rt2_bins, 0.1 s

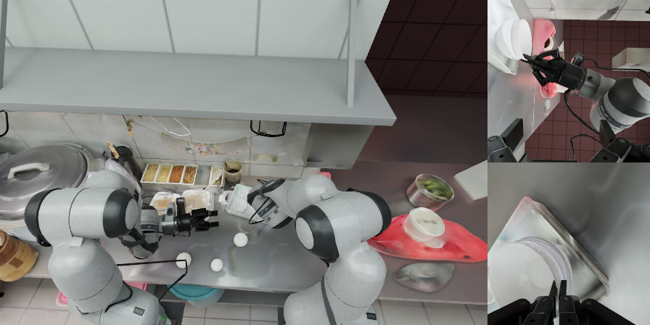R 482 -173 74, 32 20 -93, -81 -44 -38, 5. L 360 58 203, 20 -98 -2, 2 -2 100, 88. Camera -130 -54 1144, 65 1 -76, 4 -100 2

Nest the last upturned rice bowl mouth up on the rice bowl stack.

0 128 128 128 128 128 127 254 128 128 128 128 128 128 0
